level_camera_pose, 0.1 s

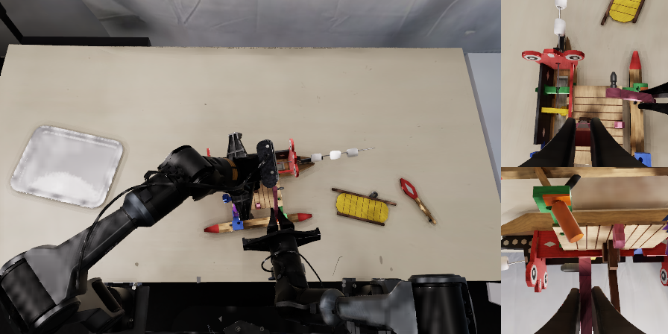R 73 807 180, -12 49 87, -99 0 -14, 7. L 29 704 237, 48 84 26, 15 21 -97, 8. Camera 933, 2 94 34, 100 -2 0
R518702295488549587401500486007 L507676309548584526515521403008

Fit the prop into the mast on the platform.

R518702295488549587401500486000 L507676310548585520513516402000
